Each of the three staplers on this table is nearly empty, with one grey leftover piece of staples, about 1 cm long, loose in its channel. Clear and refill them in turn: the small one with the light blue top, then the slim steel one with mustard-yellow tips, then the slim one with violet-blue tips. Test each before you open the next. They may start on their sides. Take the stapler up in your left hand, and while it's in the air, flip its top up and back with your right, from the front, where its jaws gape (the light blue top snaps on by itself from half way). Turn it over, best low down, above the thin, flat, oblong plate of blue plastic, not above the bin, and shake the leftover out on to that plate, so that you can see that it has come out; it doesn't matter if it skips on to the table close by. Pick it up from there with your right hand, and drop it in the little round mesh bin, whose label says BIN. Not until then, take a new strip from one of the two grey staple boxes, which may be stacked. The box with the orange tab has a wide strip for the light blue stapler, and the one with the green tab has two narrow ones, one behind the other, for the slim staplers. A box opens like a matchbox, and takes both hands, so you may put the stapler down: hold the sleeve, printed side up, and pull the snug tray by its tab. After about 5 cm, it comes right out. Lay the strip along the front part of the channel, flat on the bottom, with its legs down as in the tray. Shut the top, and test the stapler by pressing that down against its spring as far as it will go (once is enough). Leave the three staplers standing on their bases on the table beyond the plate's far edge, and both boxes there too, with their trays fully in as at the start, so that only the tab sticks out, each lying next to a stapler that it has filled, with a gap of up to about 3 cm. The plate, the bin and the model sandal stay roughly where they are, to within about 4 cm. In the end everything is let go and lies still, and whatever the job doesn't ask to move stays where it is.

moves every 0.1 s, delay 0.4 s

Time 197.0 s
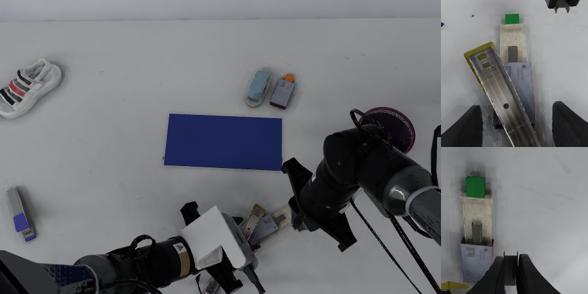C563 R530701322482598495554506416007 L511710322572557539548500412044

R489481466505492502500 L504486504502500495500
R481488466503490500500 L504489503502500496500
R479494473501491499500 L503493502501500497500
R474505484499491497500 L503496501
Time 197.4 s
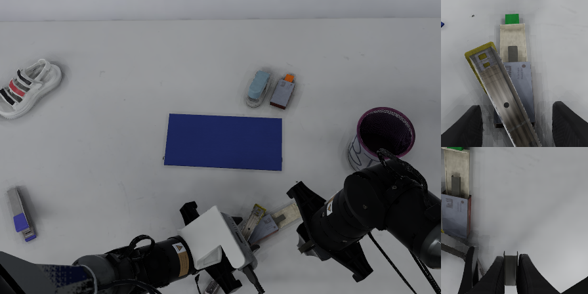C563 R531692310477597502559516421007 L510710322572557539548500412044

R481507493499495497500 L502498501
R488506500499497497500 L501499501
R494503504
R496502505
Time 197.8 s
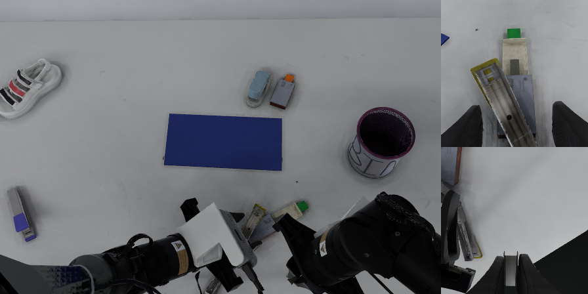C563 R525688299475597503567519428007 L511707323574554540548500412044

R497502505
R497502504
R498502503
R499501502
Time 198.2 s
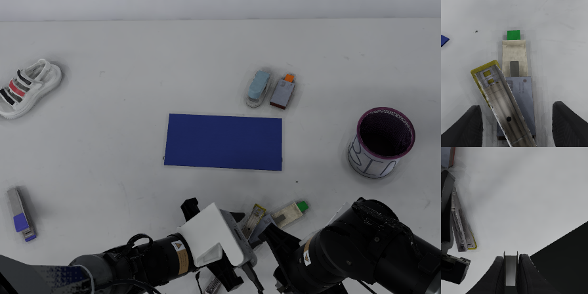C563 R522689297477597500569517430007 L511707323574554540548500412044

hold
hold
hold
hold
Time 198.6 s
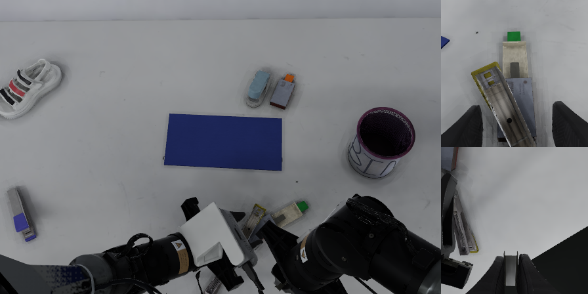C563 R521689298478598500570516430007 L511707323574554540548500412044

L493492496
L487483492
L481479489
L476482486498499502500
L471486490497499503500
L467487494497498504500
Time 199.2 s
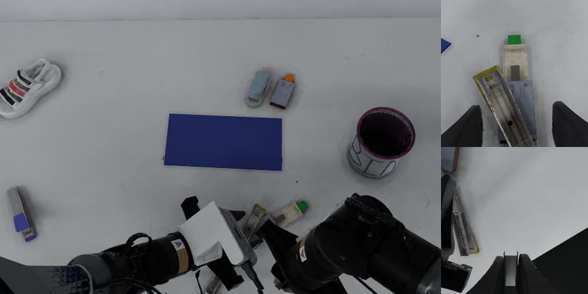C563 R521689299478598500570516430007 L511705323575552540548500412044

L462492502497498504500
L458497507497497504500
L460502508497497503500
L460502508497498502500
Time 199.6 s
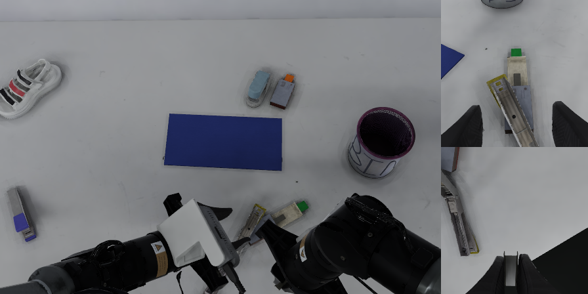C563 R521689299478598500570516430007 L505695321576550541548500412044

L460501509497498501500
L460501510497498501500
L473504506496498502500
L477504504496498502500
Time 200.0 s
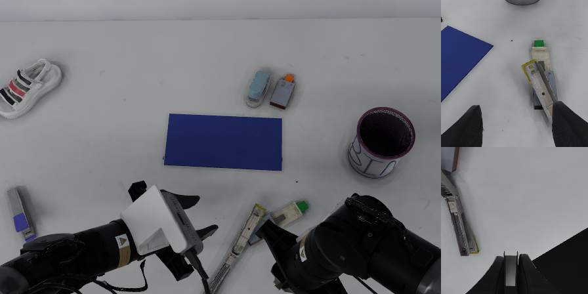C563 R521689299478598500570516430007 L493690324575551543549501413044

L478502506497498501500
L477501508498497501500
L479502508498497501500
L482503508498497501500
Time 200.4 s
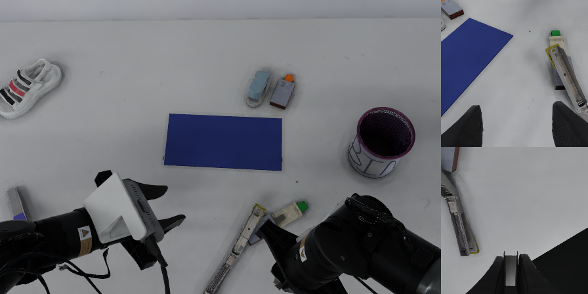C563 R521689299478598500570516430007 L483688326575551542549500413044

L485503508498496500500
L487503508498496500500
L488504508498496500500
L490506507498495501500
